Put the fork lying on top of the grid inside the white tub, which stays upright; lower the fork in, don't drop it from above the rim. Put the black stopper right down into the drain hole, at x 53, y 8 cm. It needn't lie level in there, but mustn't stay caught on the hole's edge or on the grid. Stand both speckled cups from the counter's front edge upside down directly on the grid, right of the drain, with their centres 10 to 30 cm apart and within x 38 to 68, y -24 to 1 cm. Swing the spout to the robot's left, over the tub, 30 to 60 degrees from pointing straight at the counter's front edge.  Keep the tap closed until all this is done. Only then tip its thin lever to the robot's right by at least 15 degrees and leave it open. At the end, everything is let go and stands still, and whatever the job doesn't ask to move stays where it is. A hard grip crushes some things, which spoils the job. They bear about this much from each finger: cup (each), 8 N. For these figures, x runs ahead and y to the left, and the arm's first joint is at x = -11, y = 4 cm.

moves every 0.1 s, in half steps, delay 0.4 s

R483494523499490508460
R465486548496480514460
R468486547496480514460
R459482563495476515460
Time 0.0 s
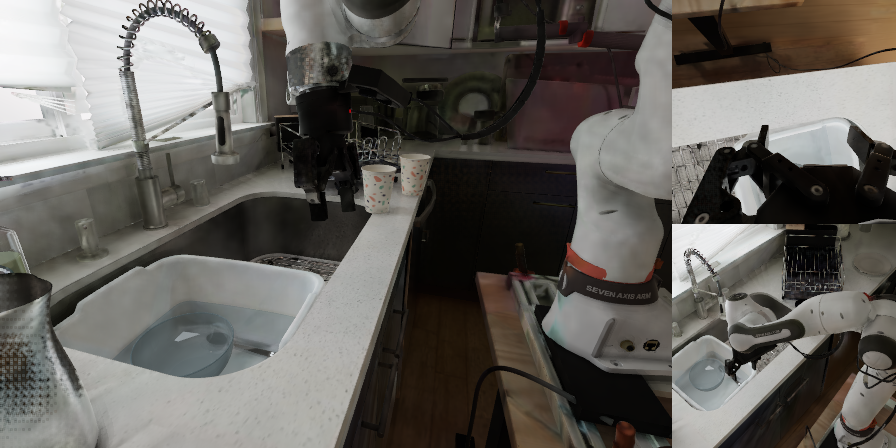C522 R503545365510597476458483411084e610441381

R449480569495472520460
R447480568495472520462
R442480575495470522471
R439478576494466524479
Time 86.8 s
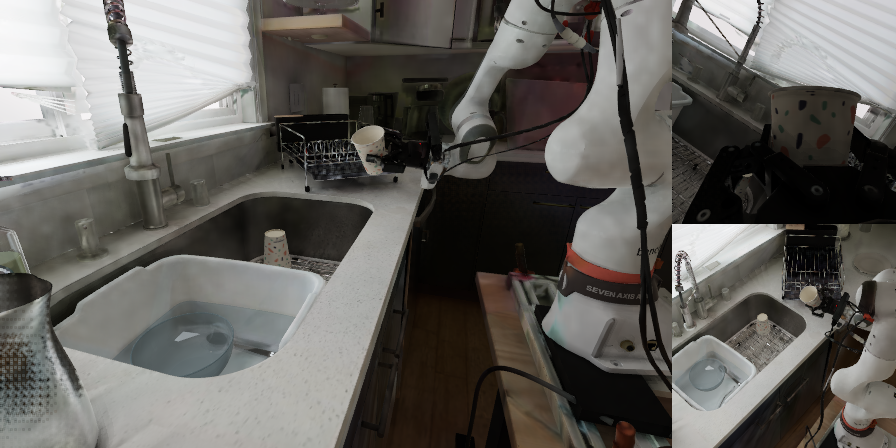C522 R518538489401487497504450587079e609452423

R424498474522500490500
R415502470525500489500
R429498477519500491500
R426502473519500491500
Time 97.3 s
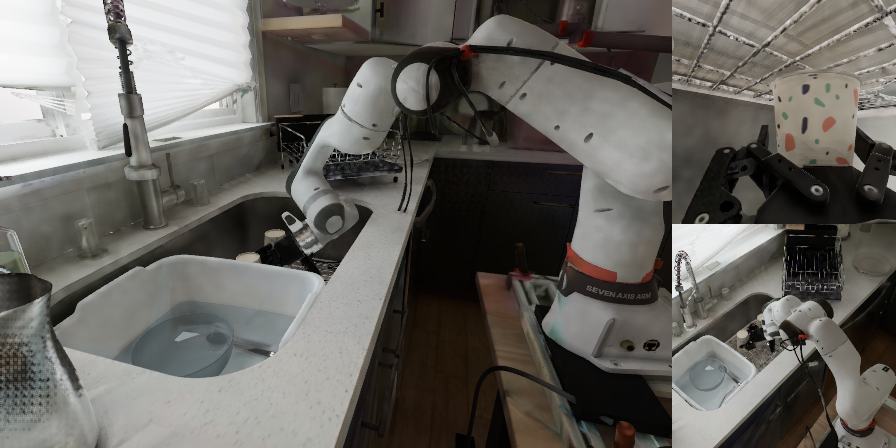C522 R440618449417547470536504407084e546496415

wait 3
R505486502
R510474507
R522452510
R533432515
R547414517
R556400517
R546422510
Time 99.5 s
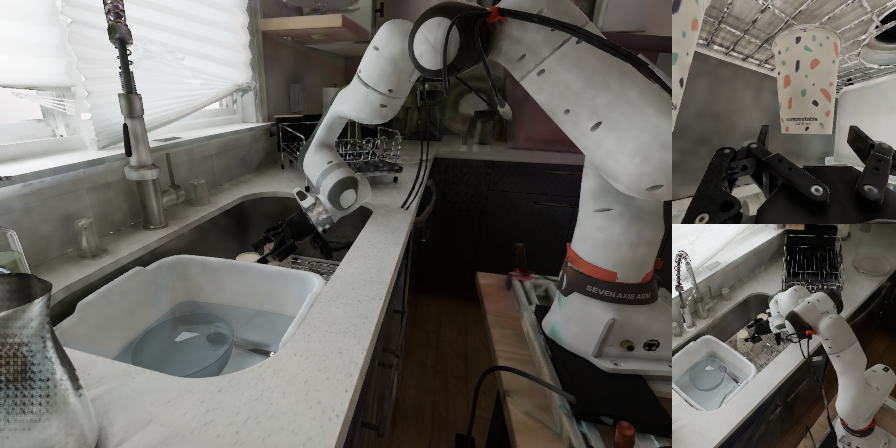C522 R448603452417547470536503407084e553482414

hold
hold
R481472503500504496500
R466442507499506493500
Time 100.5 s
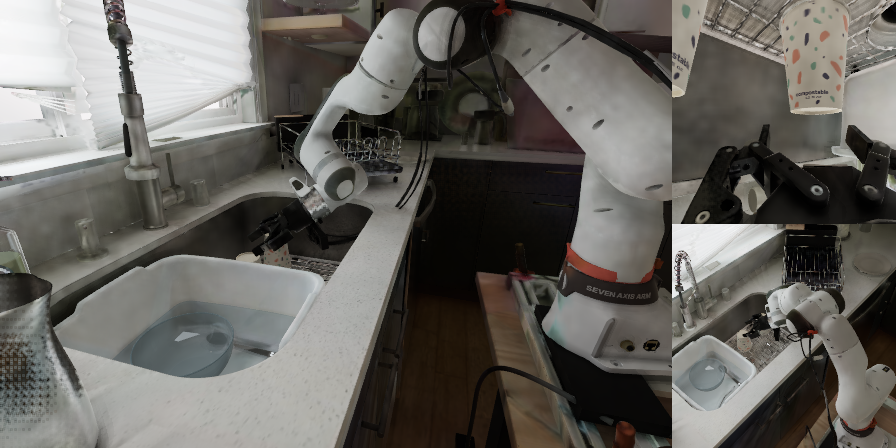C522 R441588454417549472532501405068e555476411

R418382516499532487489
R416384517500534489500
R415384514501536492500
R415382512503538493500
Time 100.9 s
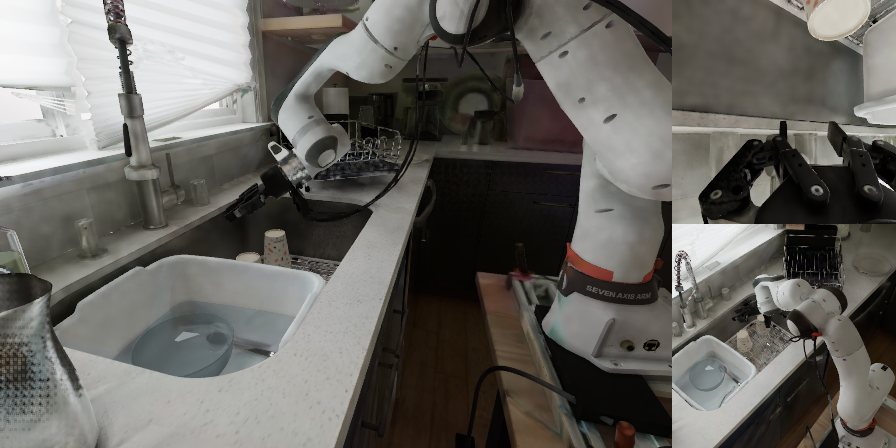C522 R430567455418554481521498402037e557470405

R414392512503538497500
R412402511504538500500
R410454510504528502500
R404504514504518502500
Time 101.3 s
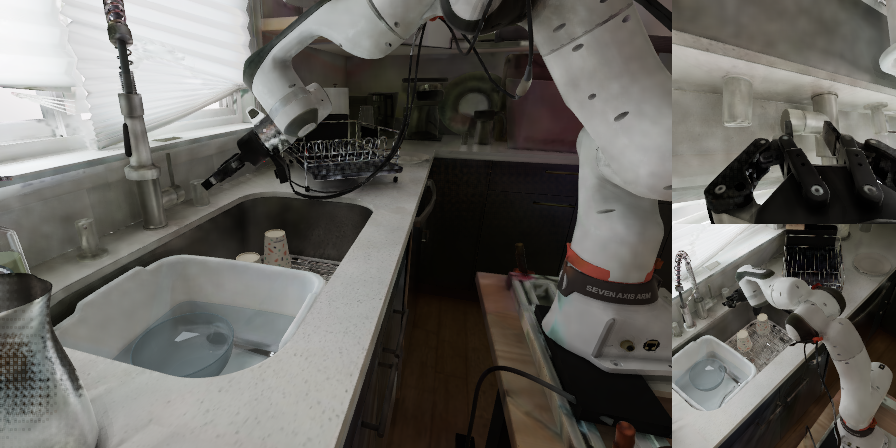C522 R420551457419558493507498400036e557468400

R409550516502510501500
R414572520503508499500
R437558529502506501500
R456536535
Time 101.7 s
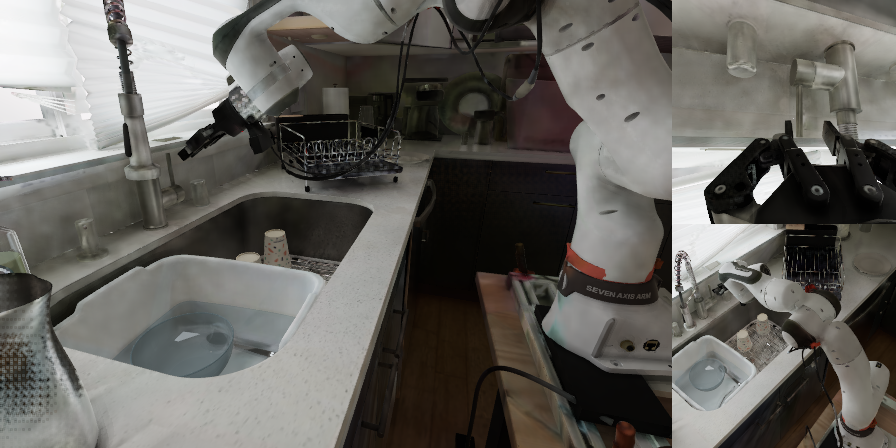C522 R410538456418558504494499400036e553472395

R472514542
R483502547
R487500544
R489500548
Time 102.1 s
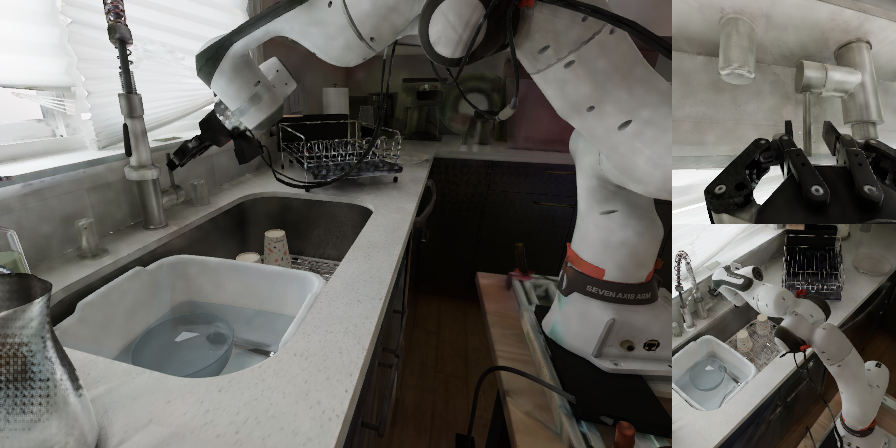C522 R404546459420559506492500400036e549478396

R488500545
R488502541
R497494527
R504486515
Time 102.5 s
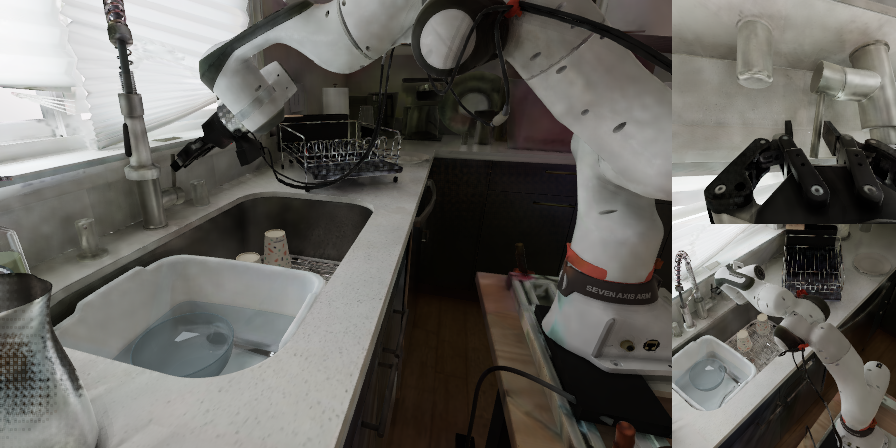C522 R405545466419559506492499400036e548481399

R527464503
R550444496
R576428488504498502540
R592420476502498501540
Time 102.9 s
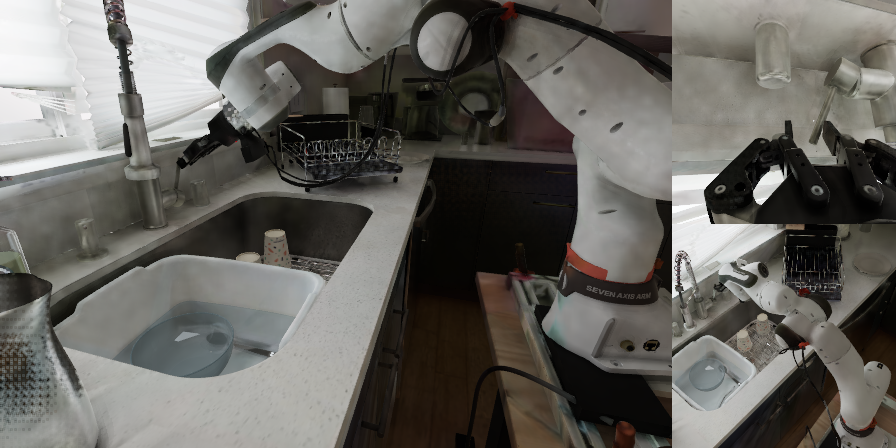C522 R406545469419559506491498400036e549479400

R573444469502498501540
R550472468500498500538e550442487
R528498471501498498529e527470493
R513514477502498496521
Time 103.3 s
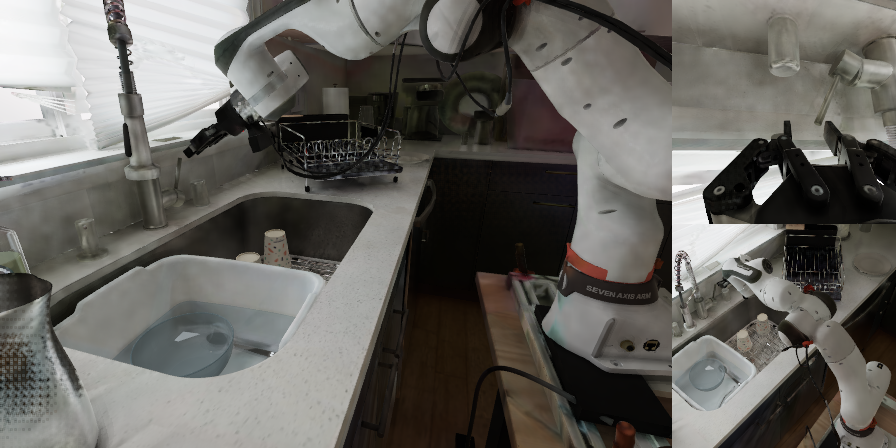C522 R413535472418557508490500400047e553473400

R505516485503498497513
R500510489503498499505
R499504493
hold
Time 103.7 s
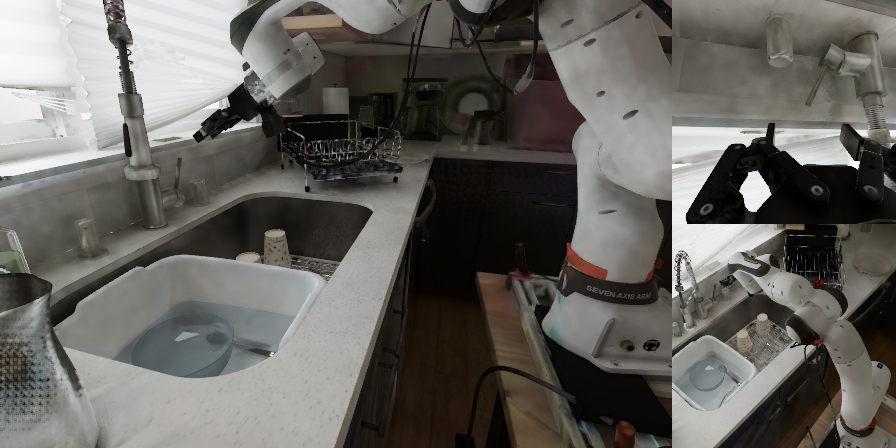C522 R419530469418557507491499400079e559466398

R499496502
R499496502
R499496502
hold
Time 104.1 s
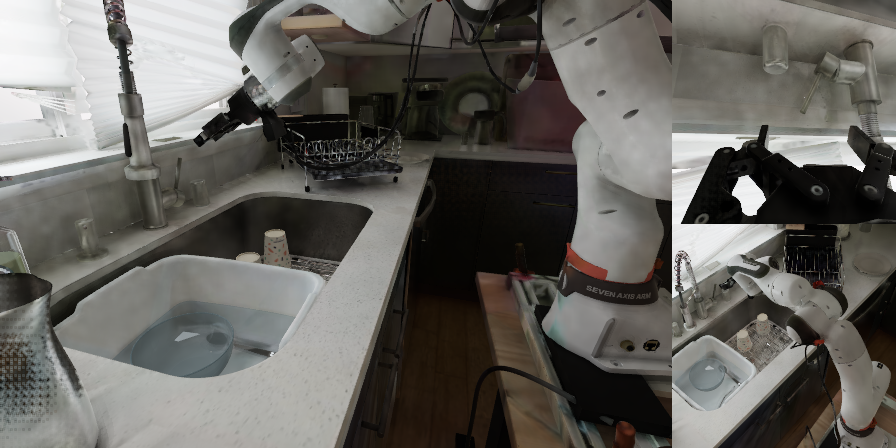C522 R419532467419558507492500400084e560465398

hold
hold
hold
hold
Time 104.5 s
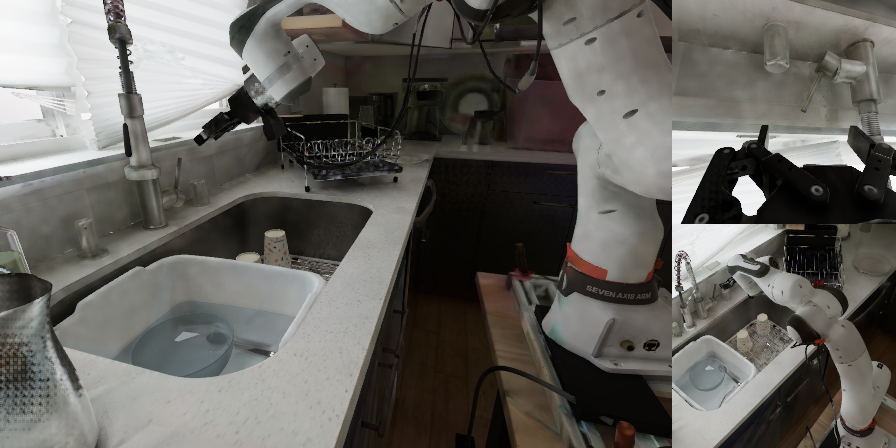C522 R420532468419558507492500400084e560465398

hold
hold
hold
hold
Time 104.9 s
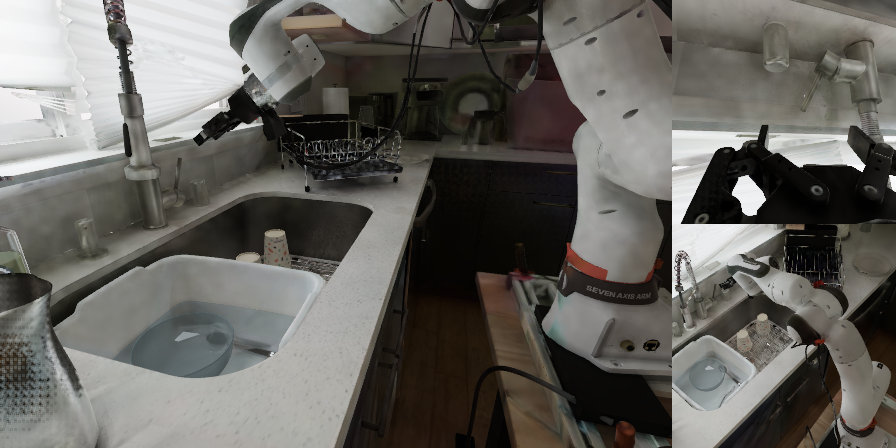C522 R420532468419558507492500400084e560465398

hold
hold
hold
hold
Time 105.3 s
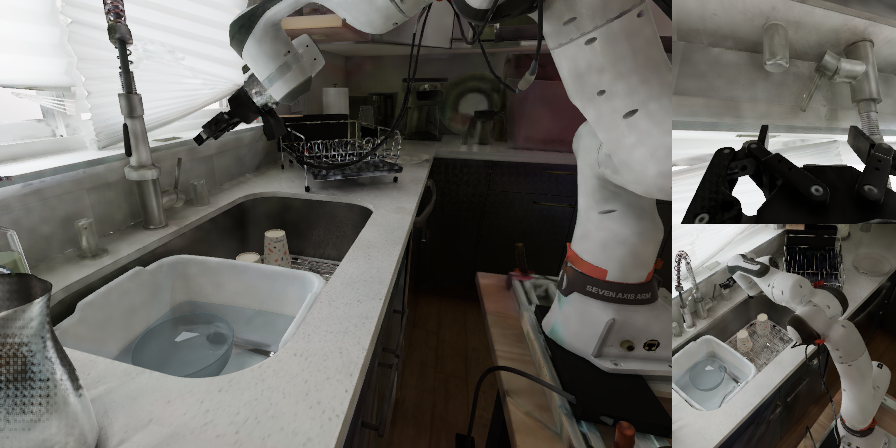C522 R420532468419558507492500400084e560465398

hold
hold
hold
hold
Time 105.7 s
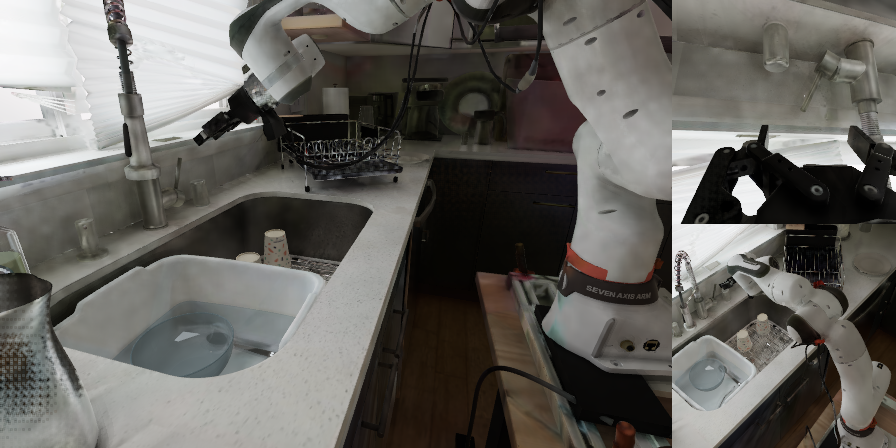C522 R420532468419558507492500400084e560465398

done
